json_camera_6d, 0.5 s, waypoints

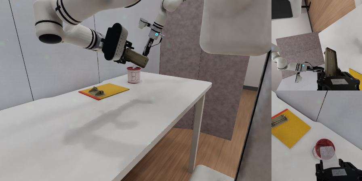R 45 -198 996, -37 77 52, 3 -55 83, 54. L -29 -147 647, 52 0 85, -34 92 21, 47. Camera 287, 0 -95 -32
{"right": {"position": [0.045, -0.198, 0.996], "rotation": [-0.930, -0.319, -0.180, 0.028, -0.550, 0.835], "gripper": 0.054}, "left": {"position": [-0.029, -0.147, 0.647], "rotation": [0.782, 0.398, -0.480, -0.339, 0.918, 0.208], "gripper": 0.047}}

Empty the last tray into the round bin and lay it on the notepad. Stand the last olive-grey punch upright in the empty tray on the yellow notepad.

{"right": {"position": [0.025, -0.209, 1.020], "rotation": [-0.681, 0.129, -0.720, -0.585, -0.687, 0.431], "gripper": 0.013}, "left": {"position": [-0.028, -0.148, 0.646], "rotation": [0.784, 0.394, -0.479, -0.333, 0.919, 0.210], "gripper": 0.003}}
